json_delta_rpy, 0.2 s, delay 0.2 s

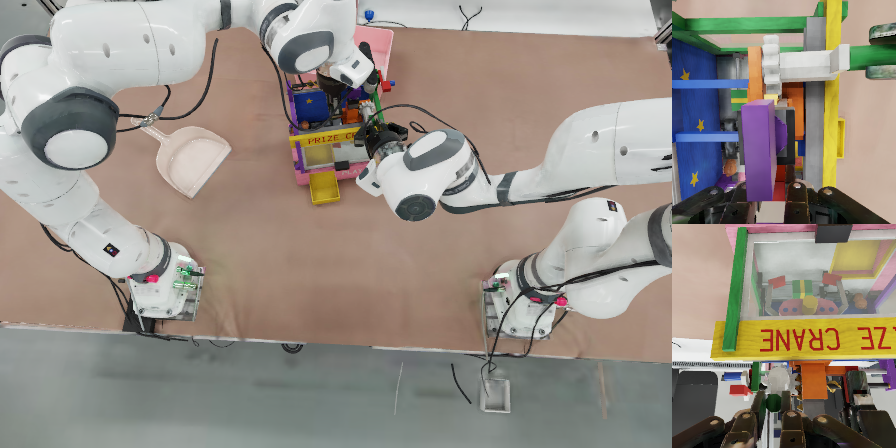R 329 -61 318, 85 18 -50, -21 98 -1, 14. L 377 45 288, 0 0 -100, -97 -22 0, 16. Camera -207 10 1090, 32 1 -95, 5 -100 1

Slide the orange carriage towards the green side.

{"right": {"position": {"x": 3.5, "y": 0.4, "z": -0.1}, "grip": 0.00}, "left": {"position": {"x": 3.2, "y": 0.8, "z": 0.0}, "rotation": {"roll": 0.0, "pitch": -0.4, "yaw": 0.5}, "grip": 0.00}}
